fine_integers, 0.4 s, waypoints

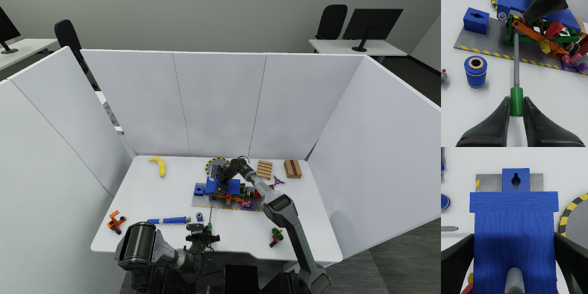R 410 65 97, 0 45 -89, 100 -2 -1, 91. L 192 92 77, 76 -20 -61, -2 -96 29, 16. Camera -95 19 944, 68 4 -73, 5 -100 0
40968,6541,9730,-19775,-19389,-4690,9073,19174,9204,7716,25966,1436,12120,1552

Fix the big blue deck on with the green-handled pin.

41201,6614,9371,-19775,-19410,-4694,7906,19172,9204,7696,25983,1428,12121,0
